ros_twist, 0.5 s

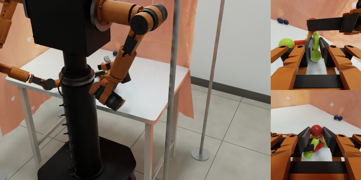R 386 109 90, 56 69 -46, 80 -59 8, 34. L 356 104 55, 84 -54 -4, -48 -77 42, 17. Camera -1054 -867 1056, 74 39 -55, 47 -88 0

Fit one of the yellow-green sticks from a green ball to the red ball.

right_twist: {linear: {x: 0.000, y: 0.001, z: 0.000}, angular: {x: 0.00, y: 0.00, z: 0.00}}
right_gripper: {position: 0.028}
left_twist: {linear: {x: 0.003, y: 0.007, z: 0.001}, angular: {x: -0.09, y: -0.01, z: 0.07}}
left_gripper: {position: 0.012}
